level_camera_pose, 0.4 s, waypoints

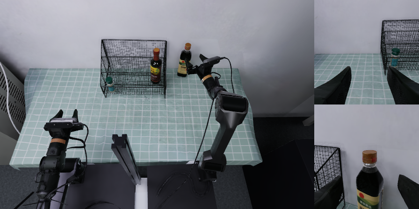R 210 720 704, -37 -1 93, 93 0 37, 81. L -357 698 364, -6 17 98, 100 4 5, 52. Camera 937, 2 86 51, 100 -2 0
R552680426463499593593500537081 L411674341494517598600504505052

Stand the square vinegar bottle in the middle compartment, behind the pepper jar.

R552678433456486589590500544080 L411675341493516598600506506053
